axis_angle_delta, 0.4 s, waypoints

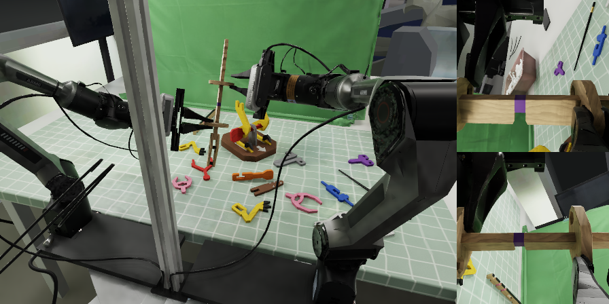R 234 -35 308, 33 94 -12, 39 -2 92, 20. L 188 21 218, 36 -92 -17, -40 1 -92, 8. Camera -390 -207 531, 81 25 -54, 29 -96 0

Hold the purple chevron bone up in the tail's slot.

right position: -0.7 -2.3 -0.2; rotation: -0.88 0.33 -0.32 1.0; gripper: 2.0
left position: 0.0 0.0 0.0; rotation: 0.67 0.65 0.35 0.1; gripper: 0.0
